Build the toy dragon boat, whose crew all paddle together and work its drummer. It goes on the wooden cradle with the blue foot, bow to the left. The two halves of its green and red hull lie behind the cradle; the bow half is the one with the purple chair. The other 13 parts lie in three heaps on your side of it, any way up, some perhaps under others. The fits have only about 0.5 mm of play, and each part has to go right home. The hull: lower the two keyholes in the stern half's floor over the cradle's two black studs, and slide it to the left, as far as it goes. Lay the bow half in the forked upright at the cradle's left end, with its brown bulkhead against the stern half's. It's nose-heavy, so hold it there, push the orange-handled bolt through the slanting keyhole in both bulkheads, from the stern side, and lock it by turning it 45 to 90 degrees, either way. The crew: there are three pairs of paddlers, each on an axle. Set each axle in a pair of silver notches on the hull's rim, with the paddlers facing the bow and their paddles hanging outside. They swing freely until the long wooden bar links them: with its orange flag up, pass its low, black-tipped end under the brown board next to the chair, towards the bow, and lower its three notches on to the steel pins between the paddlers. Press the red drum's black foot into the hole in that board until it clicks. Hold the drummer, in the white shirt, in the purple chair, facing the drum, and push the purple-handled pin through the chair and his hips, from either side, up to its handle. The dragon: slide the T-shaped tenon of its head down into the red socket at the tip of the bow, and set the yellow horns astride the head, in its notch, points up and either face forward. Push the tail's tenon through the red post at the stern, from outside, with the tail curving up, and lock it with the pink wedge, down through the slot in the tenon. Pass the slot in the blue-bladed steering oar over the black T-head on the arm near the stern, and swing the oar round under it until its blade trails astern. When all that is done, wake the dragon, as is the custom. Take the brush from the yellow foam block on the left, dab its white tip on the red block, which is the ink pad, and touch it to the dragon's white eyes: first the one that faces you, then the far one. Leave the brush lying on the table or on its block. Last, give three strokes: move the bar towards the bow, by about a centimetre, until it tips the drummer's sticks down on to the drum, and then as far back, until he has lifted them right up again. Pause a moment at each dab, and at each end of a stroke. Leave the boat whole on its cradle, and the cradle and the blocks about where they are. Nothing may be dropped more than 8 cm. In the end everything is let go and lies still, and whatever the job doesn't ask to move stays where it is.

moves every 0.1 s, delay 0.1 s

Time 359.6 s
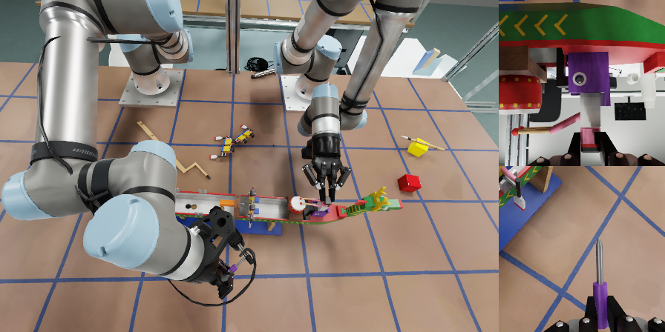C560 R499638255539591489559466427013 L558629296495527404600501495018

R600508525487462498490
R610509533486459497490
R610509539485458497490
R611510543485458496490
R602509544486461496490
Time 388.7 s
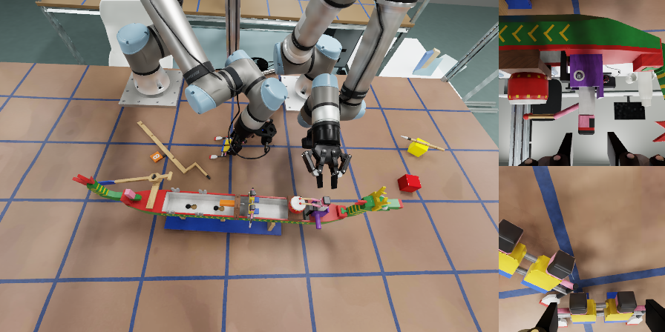C560 R490670368460591505487500401068 L558626305495527404600501495033

R499500500500500500460
R500500499500500500460
R500500499500500500460
R500500499500500500460
hold
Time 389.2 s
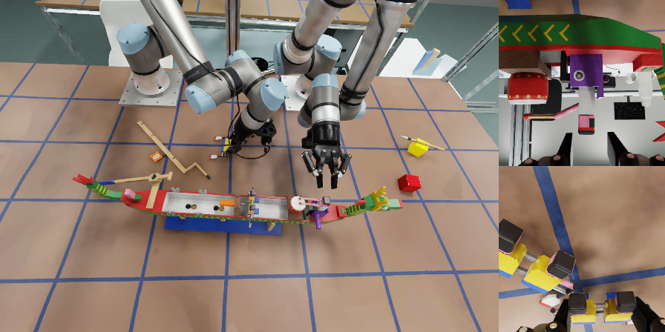C560 R490670368460591505487500401057 L558626305495527404600501495033

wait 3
R500498500
R500496500
R500490500
R500484500
R500478500
R501478499
R501482500
R501488500
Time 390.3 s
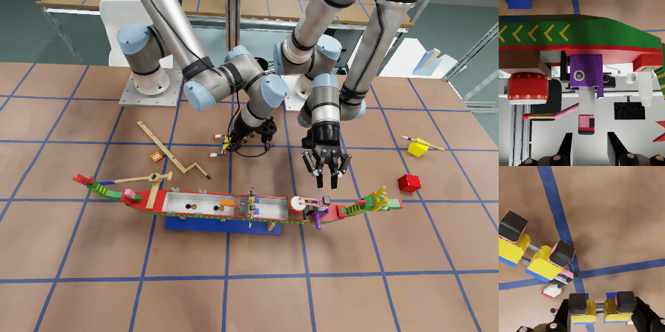C560 R490666368460591506487500401056 L558626305495527404600501495033

R501492500
R500495500
R500496500
R501497500
R501498500
